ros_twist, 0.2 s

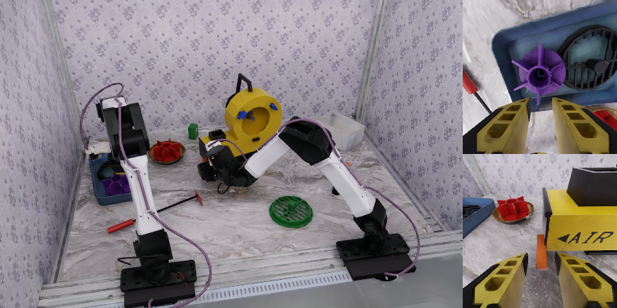R 418 119 59, 88 27 -38, 30 -95 1, 37. L 399 410 92, 3 6 -100, 100 -2 3, 29. Camera -735 226 941, 80 -13 -58, -16 -99 0

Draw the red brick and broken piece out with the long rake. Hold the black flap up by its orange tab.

right_twist: {linear: {x: 0.000, y: 0.000, z: 0.000}, angular: {x: 0.00, y: 0.00, z: 0.00}}
right_gripper: {position: 0.037}
left_twist: {linear: {x: -0.001, y: 0.000, z: 0.002}, angular: {x: 0.01, y: 0.00, z: 0.00}}
left_gripper: {position: 0.030}
